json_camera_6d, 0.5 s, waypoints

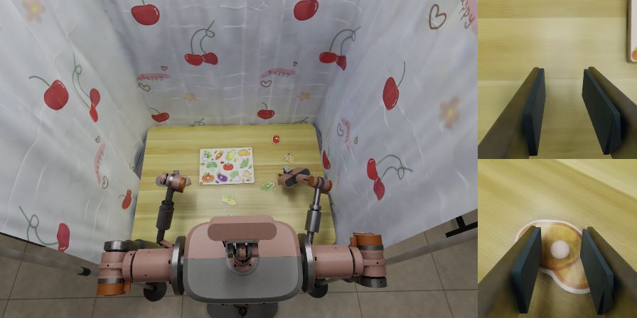R 239 84 1500, -30 -6 95, 86 -45 24, 27. L -302 122 1406, 0 15 99, 100 -2 1, 25. Camera 1382, -1 -48 -88
{"right": {"position": [0.239, 0.084, 1.500], "rotation": [-0.416, -0.891, -0.182, 0.859, -0.451, 0.242], "gripper": 0.027}, "left": {"position": [-0.302, 0.122, 1.406], "rotation": [-0.022, -0.989, 0.148, 1.000, -0.021, 0.007], "gripper": 0.025}}

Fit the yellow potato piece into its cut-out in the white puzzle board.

{"right": {"position": [0.238, 0.083, 1.502], "rotation": [-0.420, -0.889, -0.183, 0.858, -0.455, 0.239], "gripper": 0.009}, "left": {"position": [-0.302, 0.122, 1.407], "rotation": [-0.016, -0.989, 0.147, 1.000, -0.015, 0.007], "gripper": 0.026}}
